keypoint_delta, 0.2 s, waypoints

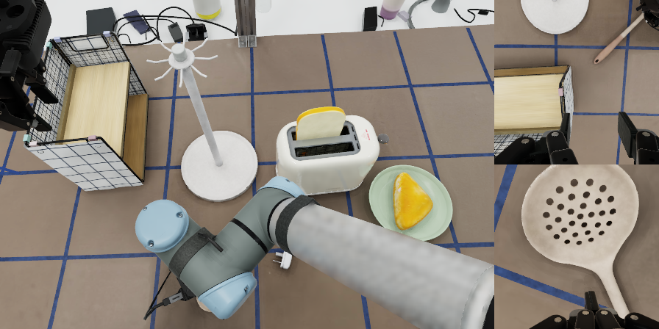R -147 760 119, 0 100 0, -91 0 -41, 0. L -328 390 279, 0 100 0, 4 0 -100, 48. Camera 803, -5 90 42, 100 6 0

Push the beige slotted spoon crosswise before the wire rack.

R500520500504500502496500498 L500500500501501505501501496
